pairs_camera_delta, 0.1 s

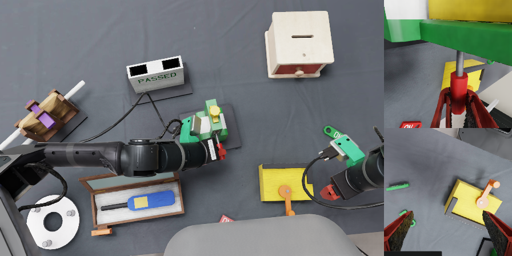R 333 123 725, 1 30 96, -90 42 -12, 98. L 64 63 789, 69 1 72, 69 -30 -66, 13. Camera 921, 0 -22 -98

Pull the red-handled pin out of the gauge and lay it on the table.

R: position x=+1 y=+2 z=+1 | L: position x=+2 y=+9 z=-2 rotation rx=-0.1 ry=+0.4 rz=+0.1 grip=-9
